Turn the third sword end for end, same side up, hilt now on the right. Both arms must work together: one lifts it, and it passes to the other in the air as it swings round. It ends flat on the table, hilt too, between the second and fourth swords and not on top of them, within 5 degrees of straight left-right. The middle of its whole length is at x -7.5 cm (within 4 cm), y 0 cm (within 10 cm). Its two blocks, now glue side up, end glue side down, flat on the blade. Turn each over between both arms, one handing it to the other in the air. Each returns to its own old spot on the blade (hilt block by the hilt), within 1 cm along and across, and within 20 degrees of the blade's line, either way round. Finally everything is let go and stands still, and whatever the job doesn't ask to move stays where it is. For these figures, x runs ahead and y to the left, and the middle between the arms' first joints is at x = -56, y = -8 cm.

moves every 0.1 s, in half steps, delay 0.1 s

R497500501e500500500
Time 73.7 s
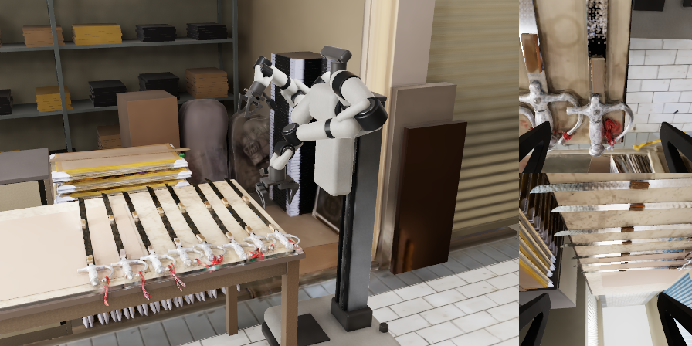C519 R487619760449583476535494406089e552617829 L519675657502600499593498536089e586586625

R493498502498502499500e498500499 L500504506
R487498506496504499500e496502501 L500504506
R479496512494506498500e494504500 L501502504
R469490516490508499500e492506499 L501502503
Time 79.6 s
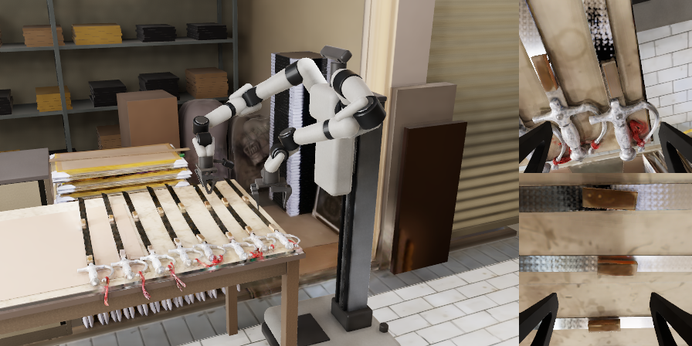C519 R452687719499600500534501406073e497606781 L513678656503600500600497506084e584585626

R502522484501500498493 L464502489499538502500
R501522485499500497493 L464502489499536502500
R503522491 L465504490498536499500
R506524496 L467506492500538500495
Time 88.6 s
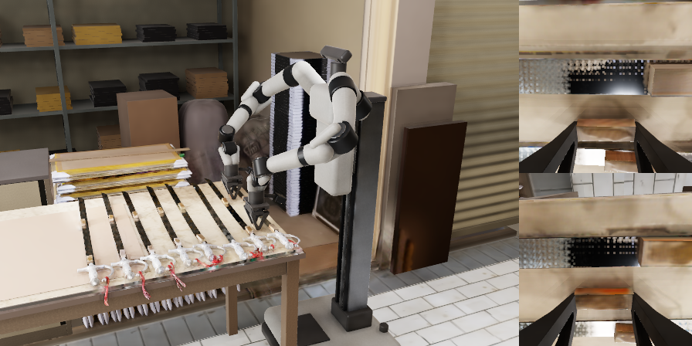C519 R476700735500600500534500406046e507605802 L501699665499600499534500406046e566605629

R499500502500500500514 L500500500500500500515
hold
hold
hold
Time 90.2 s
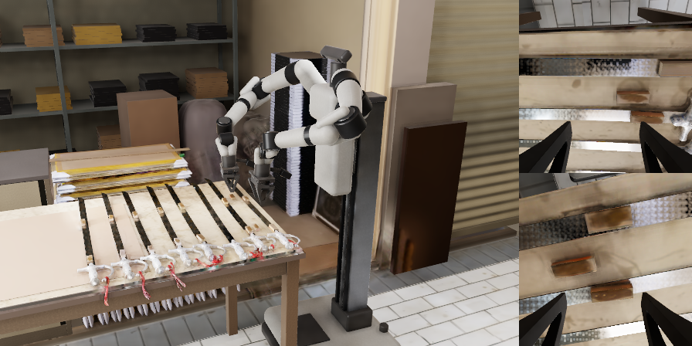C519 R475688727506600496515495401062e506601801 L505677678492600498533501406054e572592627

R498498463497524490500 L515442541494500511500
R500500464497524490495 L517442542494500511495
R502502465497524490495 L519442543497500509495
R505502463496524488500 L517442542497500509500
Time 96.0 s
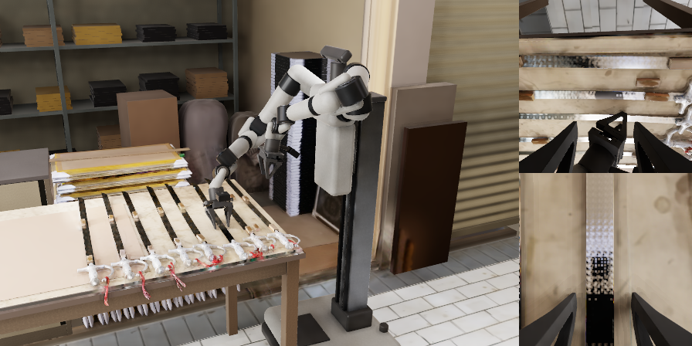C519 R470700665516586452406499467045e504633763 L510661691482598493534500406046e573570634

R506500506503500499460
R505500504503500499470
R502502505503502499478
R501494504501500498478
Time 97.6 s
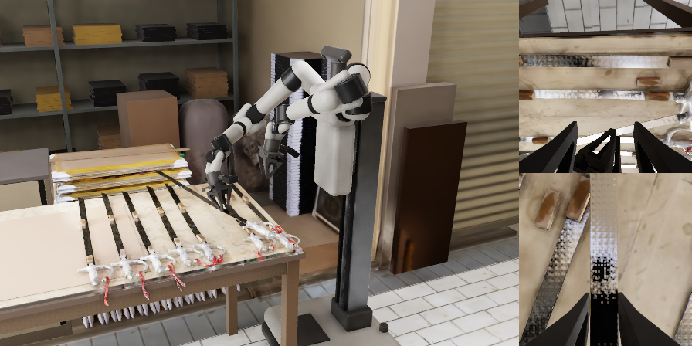C519 R473686673530589465427497431023e499622770 L510661691482598493534500406046e572569635

R500476523502462505490
R498476525502462505490
R496474522502462507490
R498474523502464507490
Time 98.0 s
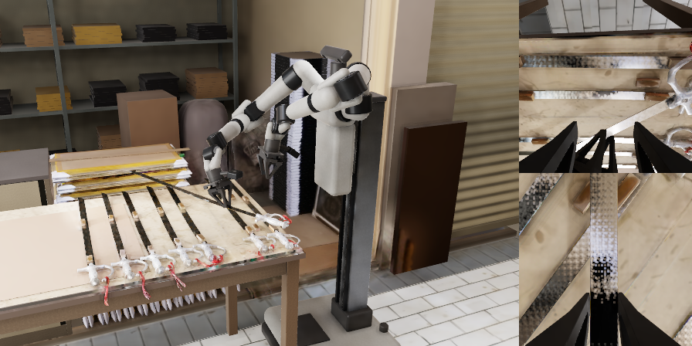C519 R475684678536590475449496414023e498618770 L510661691482598493534500406046e572567636

R498476523504464506490
R496476524504462506490e492464487
R497474520502462507490e491458484
R500470519502462507490
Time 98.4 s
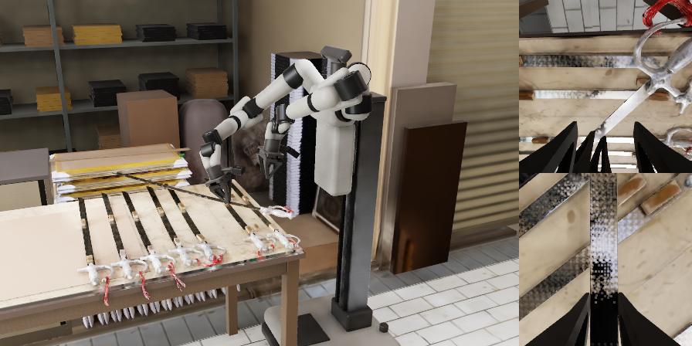C519 R475682683537592487474497404023e497615769 L510661691482598493534500406046e572567637

R505470517501462503490 Le499488508
R503472516501462503490 L493510514e477496511
R500474517501464504490e494456476 L481518529
R499476515502470505490e495448477 L479528541
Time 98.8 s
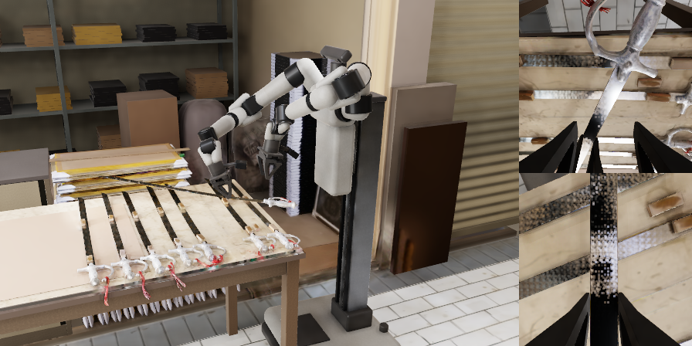C519 R477680688537593499501498400023e496611766 L509662692482598493534500406046e569566638

R498474506501478504490 L483534541
R499472497497482503490 L483528534
R502480501499484502490 L487522529
R499484504499490502490e501460479 L488516521
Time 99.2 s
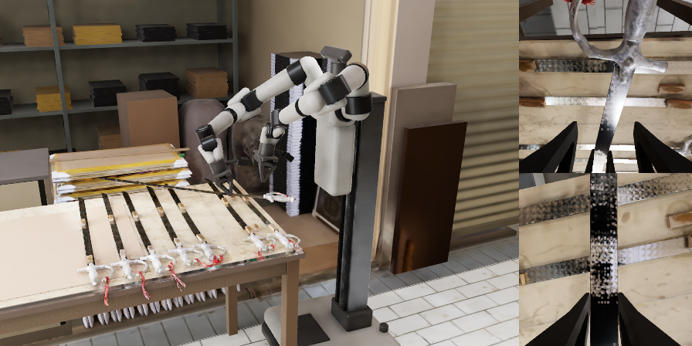C519 R477678690534594505517499402023e496605763 L505667699482598494534500406046e560571640

R497484503499490502490e501452475 L493516513
R492476499499488504490 L496518505
R496474492497488503490 L499518502
R501482496497490501490 L499514502
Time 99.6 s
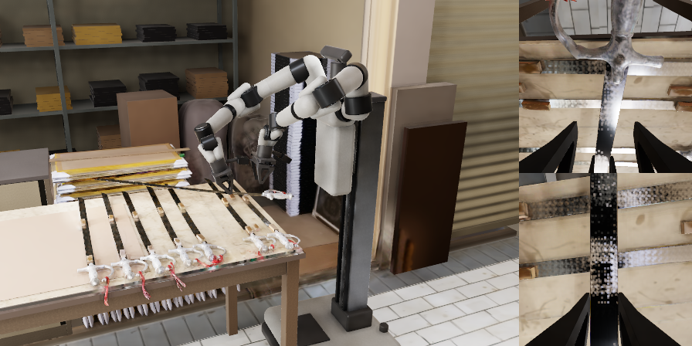C519 R477677693532594509525501403023e496600760 L503670702482598494534500406046e556574641

R500486500499492502490e503472480 L502514501
R497486501499490502490e504466476 L503516499
R495480496497490501490 L502516501
R497478490497494501490 L502514501
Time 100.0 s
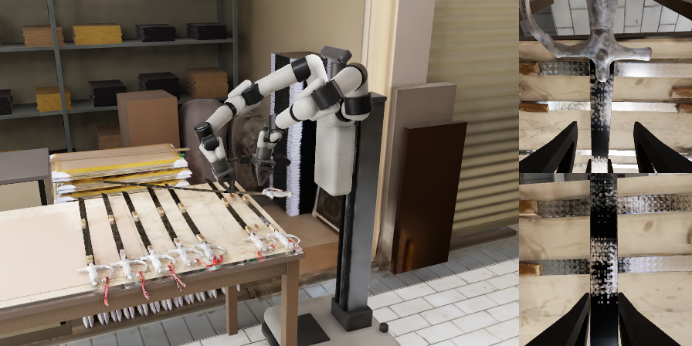C519 R478677694531594512533502405023e497597757 L503672702482598493534500406046e555575641

R501484492 L504508501
R500488494 L504506501
R498490495 L502504501
R498490495e503488492 L504504501
R499490496 L504504501
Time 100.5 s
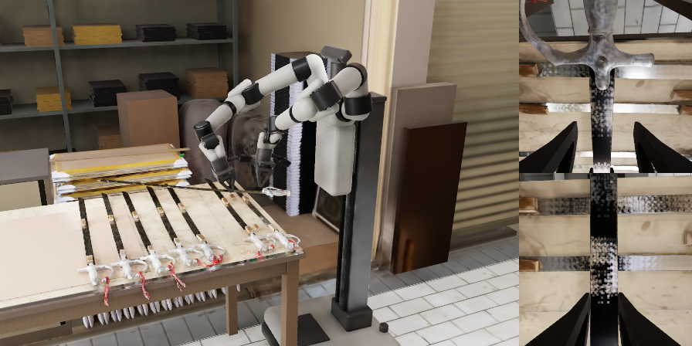C519 R478676694530595512534501406023e497596757 L503673702482598493534500406046e555576641

R498490495 L504504501
R499494497
R499496497
hold
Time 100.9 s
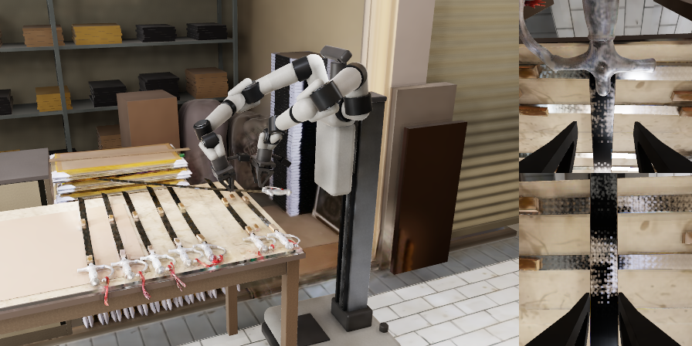C519 R477675693530595512534501406023e497595756 L503673702482598493534500406046e555576641

hold
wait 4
L497508501499500504500
L496516501
L497522501498502506500
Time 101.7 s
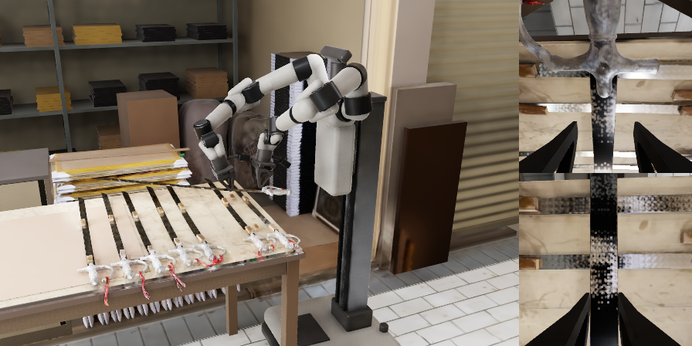C519 R477675693530595512534501406023e497595756 L503674702481598493534500406046e554576641

L494520500498502506500
L497518501499500504500
L496514501499500504500
L498512499
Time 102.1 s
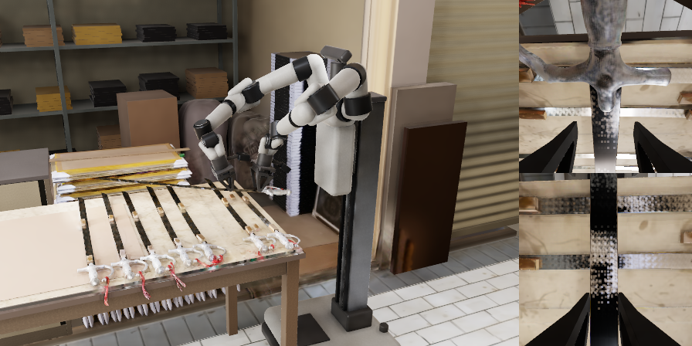C519 R477675693530595512534501406023e497595756 L502678702477597492533500406046e553579642

L497510497
L496510499
L496512499
L496510499
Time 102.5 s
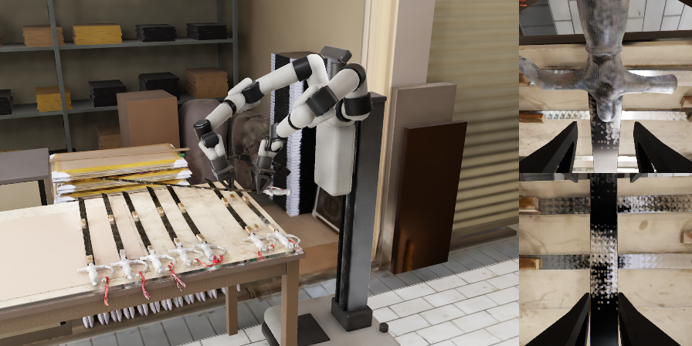C519 R477675693530595512534501406023e497595756 L502680702477597492533500406046e552580642

L499506497500500500460
L499502497500500500460
L501500498500500500470
L500500500500500500478
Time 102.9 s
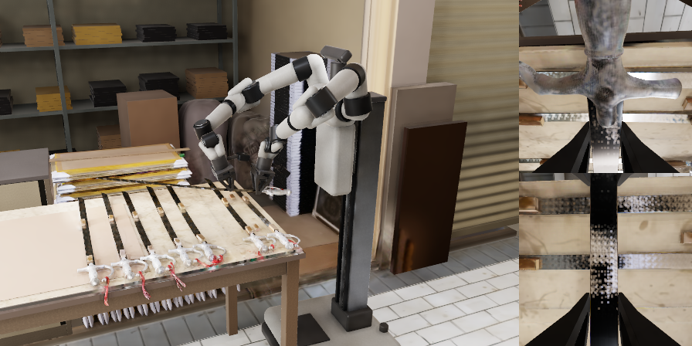C519 R477675693530595512534501406023e497595756 L502681702477597492533500406023e551581642

L498500499500500500478
L498500499500500500478
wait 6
R500500500500500500523
R500500500500500500523
R500500500500500500520
hold
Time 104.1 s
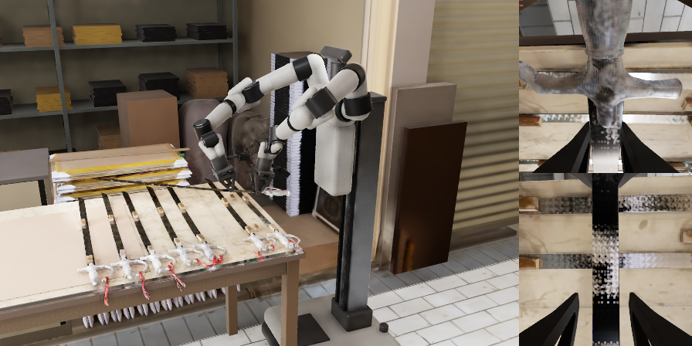C519 R477674693530595512534501406043e497595756 L502682701477597491534499406023e551581642

R501504503
hold
R499504502
R499502504
R501502503
R501484503
R504464501
R498442516
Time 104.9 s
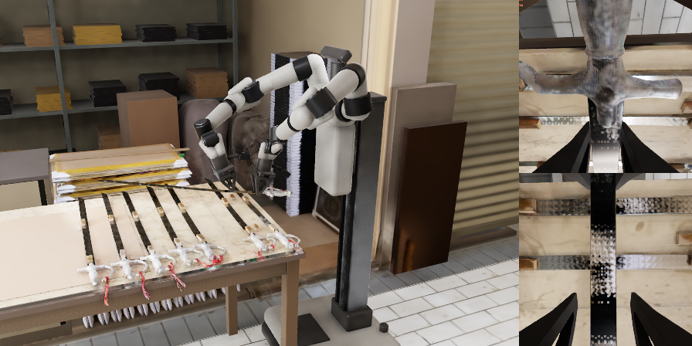C519 R478672692531594511535499406044e497593756 L502682701478597491534499406023e551581642

R492434535501502504500
R489452536502502505500e512440521
R484478551502502507500e512448526
R483490560497500509500
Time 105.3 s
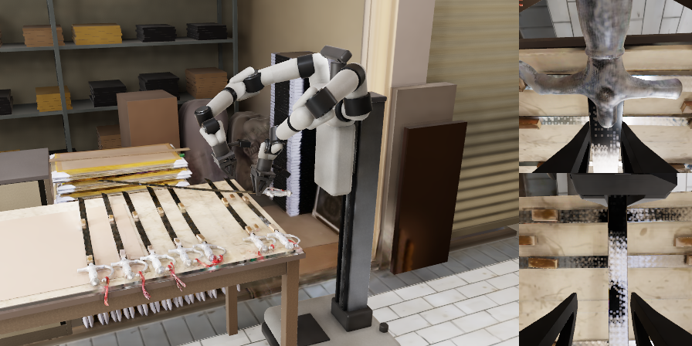C519 R478663698530595511534500406044e498585762 L502682701478597491534499406023e551581642

R481494572497500509500
R475500582500502511506 L495500502500494500490
R477500581499502510506 L488500504500488500490
R481498576499500510500 L483500507502486501490
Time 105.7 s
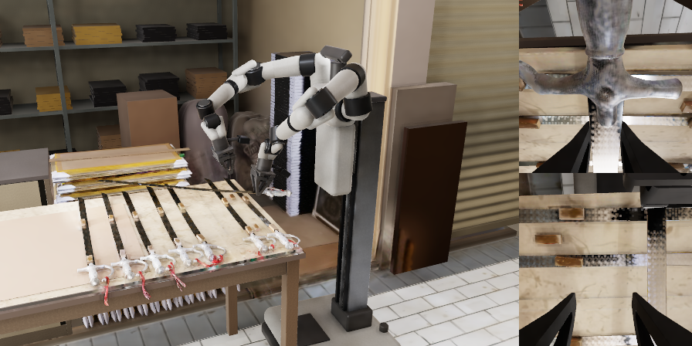C519 R475662712524597508534499406049e500579773 L501682701478597490536499407023e551582642

R480498578499502510500 L477502511504482499490
R480500578499500510500 L472506507505474498490
R480500578499500508500 L467506509505472498490
R480500578499502508506 L471506511503474497490
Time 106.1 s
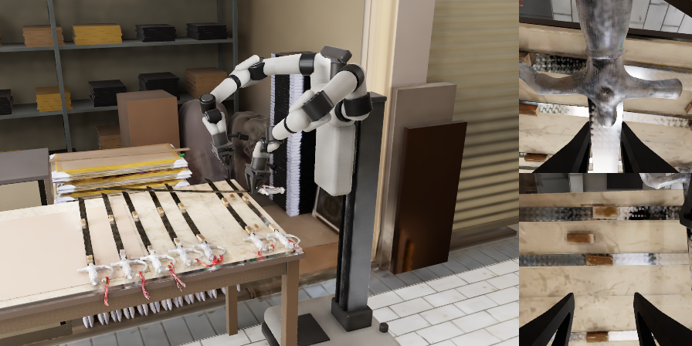C519 R472662725518598506534499406049e503576782 L497682703479597490548502412023e548585643

R482500579499502508506 L472506513503474497490
R482500579499500510500 L472506513505474498490
R483502577497500509500 L471506511505474498490
R484500575497502508500 L471506511505474498490
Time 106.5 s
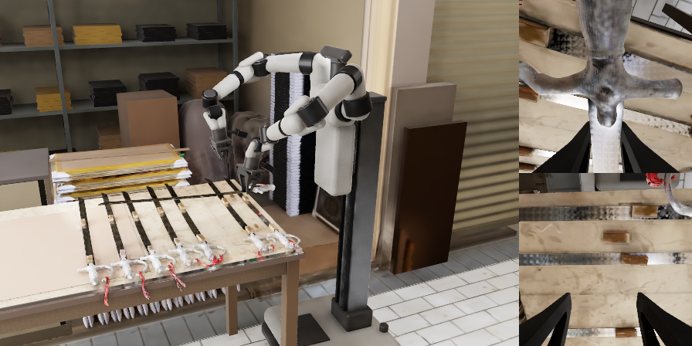C519 R468662740512599505535500406054e508574792 L491683705483598490563503423023e545589645

R485504577500502506500 L473506511505474498490
R487506578499500508506 L472504513505474498490
R487504578497500508506 L472506513503474497490
R487504578498502506500 L470506513503474497490
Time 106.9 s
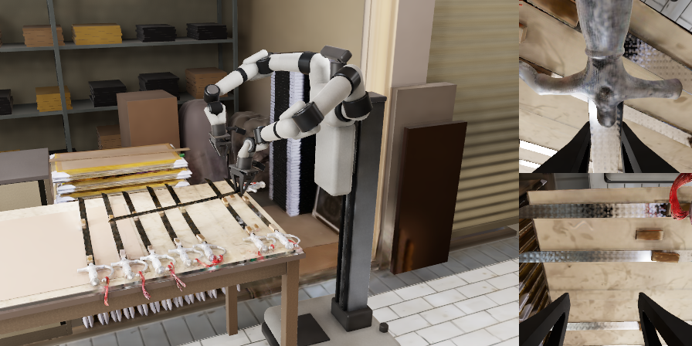C519 R465662754506600503535500406058e513573801 L485683707486599490576504435023e541594647

R487504578498502506500 L471506515505474498490
R489506577497500508500 L471504515505474498490
R489506577499502508500 L472504513505474498490
R497506550 L467506516505468498490
